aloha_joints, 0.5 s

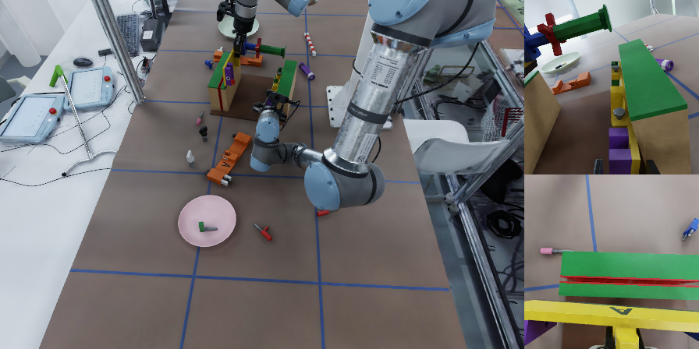R joints 37 -36 97 -109 102 72, 524 -46 243, 23 -4 -97, -17 -99 0, 21. L joints -32 -116 -71 -194 -119 10, 388 113 97, 0 -87 -48, -94 16 -29, 45. Camera 377 1112 1026, 3 -58 -82, -100 -4 0
[-0.557, -2.016, -1.240, -3.381, -2.085, 0.174, 0.52, 0.647, -0.622, 1.687, -1.894, 1.772, 1.256, 0.24]

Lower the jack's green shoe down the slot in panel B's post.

[-0.547, -2.036, -1.214, -3.392, -2.074, 0.175, 0.52, 0.647, -0.622, 1.687, -1.894, 1.772, 1.256, 0.00]
